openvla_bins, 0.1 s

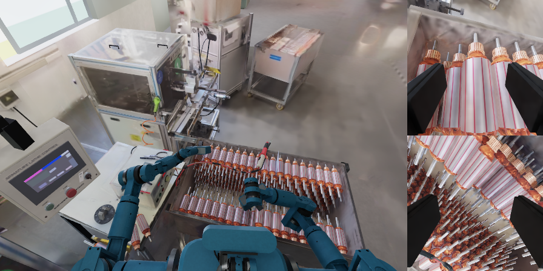R 271 366 1100, 25 58 78, -86 50 -10, 61. L 13 89 1422, 41 -3 91, 91 -3 -41, 53. Camera 1202, -2 -70 -71

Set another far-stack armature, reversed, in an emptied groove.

128 128 128 128 128 127 218 128 128 128 128 128 128 185
